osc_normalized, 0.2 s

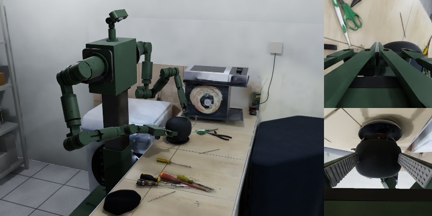R 365 25 89, 35 87 -35, -93 38 0, 85. L 428 178 101, 37 -33 -87, 27 -86 44, 0. Camera 951 -1736 920, -32 88 -34, 94 35 0

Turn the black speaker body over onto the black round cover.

[-0.014, 0.002, -0.012, 0.000, 0.000, 0.000, -1.00, -0.015, 0.001, -0.012, 0.000, 0.000, 0.000, 1.00]
